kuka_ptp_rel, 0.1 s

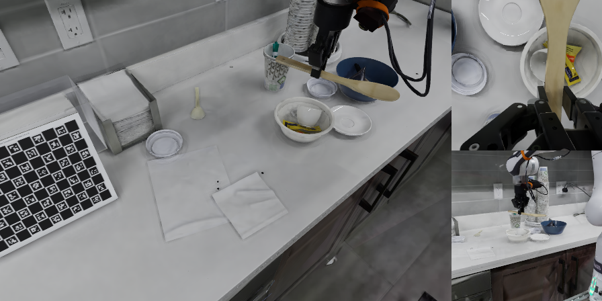R joints 3 15 0 -105 -2 121 -12, 624 23 167, 0 -2 -100, -29 96 -2, 23. Camera 268 605 579, 52 -43 -74, -63 -78 1

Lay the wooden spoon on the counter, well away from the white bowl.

PTP_REL {A1 -1.79, A2 0.52, A3 -0.76, A4 -0.01, A5 0.35, A6 0.63, A7 -2.70}
GRIP(0.1)
